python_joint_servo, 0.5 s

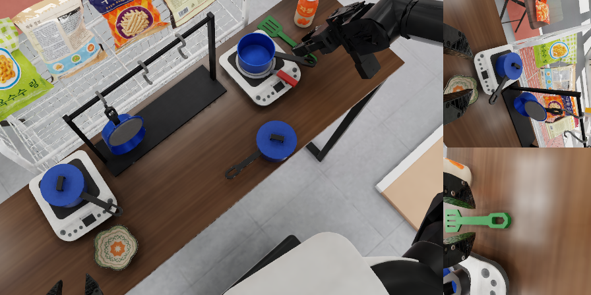R joints 85 -106 -51 -81 82 -26 0, 502 -520 40, 50 4 -87, -8 100 0, 37. L joints 90 66 68 -152 76 25 13, 366 242 207, 73 -37 -57, -46 -89 -1, 46. Camera 174 47 1040, 24 -21 -95, -66 -75 0
right.servo_j([1.482, -1.853, -0.894, -1.410, 1.427, -0.454, -0.007])
right.gripper.move(0.037)
left.servo_j([1.566, 1.145, 1.188, -2.651, 1.327, 0.442, 0.221])
left.gripper.move(0.046)

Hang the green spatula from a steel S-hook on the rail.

right.servo_j([1.516, -1.883, -0.889, -1.374, 1.414, -0.421, -0.019])
right.gripper.move(0.000)
